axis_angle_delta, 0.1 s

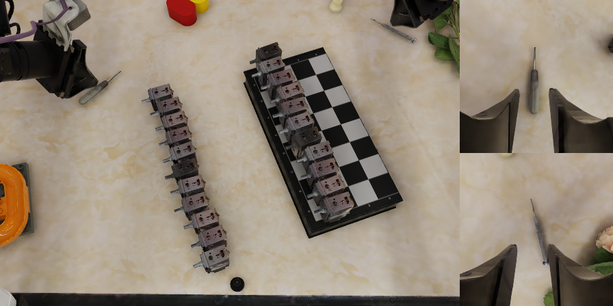R 579 -295 71, 50 40 -77, 64 -77 1, 37. L 452 276 71, 53 -54 -65, -70 -71 2, 36. Camera -2 -2 752, 40 3 -92, 1 -100 -3

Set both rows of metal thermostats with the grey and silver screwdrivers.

right position: 1.2 -0.3 -0.3; rotation: 0.79 0.28 0.55 2.3; gripper: 3.6
left position: 0.0 0.0 0.0; gripper: 3.6
